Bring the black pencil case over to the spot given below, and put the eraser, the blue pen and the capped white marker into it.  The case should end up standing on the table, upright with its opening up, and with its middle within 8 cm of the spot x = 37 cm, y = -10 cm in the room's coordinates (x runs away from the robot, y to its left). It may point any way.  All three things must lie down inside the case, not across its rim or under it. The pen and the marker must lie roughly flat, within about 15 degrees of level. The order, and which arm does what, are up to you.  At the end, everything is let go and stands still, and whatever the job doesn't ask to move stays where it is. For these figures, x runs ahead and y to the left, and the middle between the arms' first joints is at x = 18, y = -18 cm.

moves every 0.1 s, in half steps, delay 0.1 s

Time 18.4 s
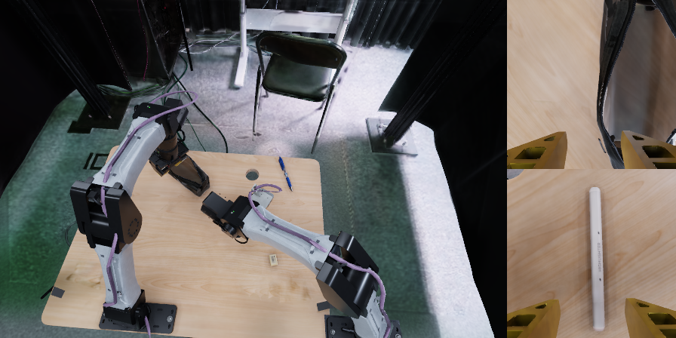C560 R507694319525587543585502447044 L440681354480598503565511576037

R505502497
R502502498
hold
hold
hold
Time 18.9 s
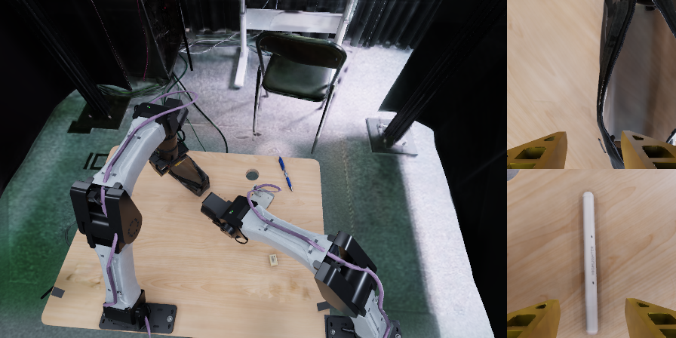C560 R508694319528586543585499447044 L440681354480598503565511576037

hold
R498516500 L500516502
R496530499 L500530502
R496554497 L500558502500502500500
R497574495 L498580500
R497576493 L499574504
R495568497 L500560510504504499500
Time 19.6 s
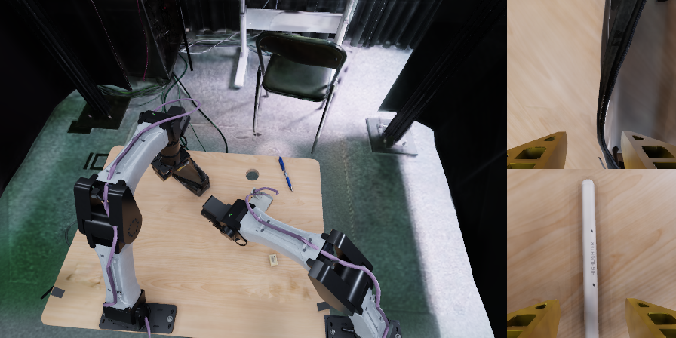C560 R508701319528586542585498447044 L439689353479598501565513575037

R494540501 L500534512506504499500
R494522501503500505500 L498522508
R496510501 L497514504
R500510498 L496512499
R503510496 L497512495
